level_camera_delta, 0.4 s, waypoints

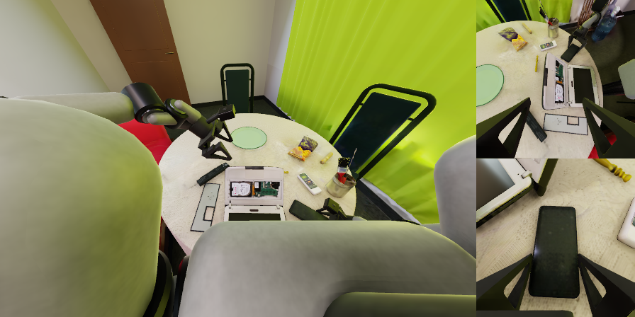R 329 588 211, -56 73 40, 58 0 82, 77. L -34 293 337, 68 73 0, 0 0 -100, 89. Base. Camera 602, -1 71 70, 100 1 0

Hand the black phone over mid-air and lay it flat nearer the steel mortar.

R499500501500500500513 L500500500500500500501
